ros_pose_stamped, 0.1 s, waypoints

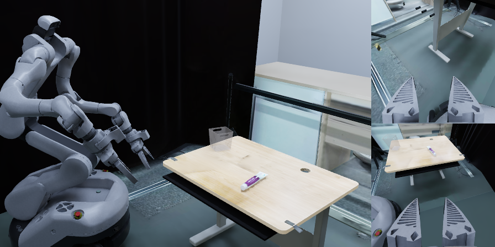R 514 -544 179, 50 30 -81, 51 -86 0, 83. L 445 224 -146, 52 -1 -86, 0 -100 1, 119. Base. Camera 851 -1851 883, -8 94 -34, 100 9 0
right_pose: {position: {x: 0.5136, y: -0.5444, z: 0.1786}, orientation: {x: -0.918, y: -0.251, z: -0.296, w: 0.082}}
right_gripper: {position: 0.0831}
left_pose: {position: {x: 0.4447, y: 0.2236, z: -0.1460}, orientation: {x: 0.963, y: 0.004, z: 0.268, w: 0.007}}
left_gripper: {position: 0.1188}
base: {forward: 0.0000, left: 0.0000, turn_left: 0.000}

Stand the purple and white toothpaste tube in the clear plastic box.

right_pose: {position: {x: 0.5132, y: -0.5454, z: 0.1780}, orientation: {x: -0.919, y: -0.250, z: -0.294, w: 0.082}}
left_pose: {position: {x: 0.4449, y: 0.2236, z: -0.1456}, orientation: {x: 0.963, y: 0.004, z: 0.268, w: 0.007}}
base: {forward: 0.0079, left: -0.0063, turn_left: 0.018}
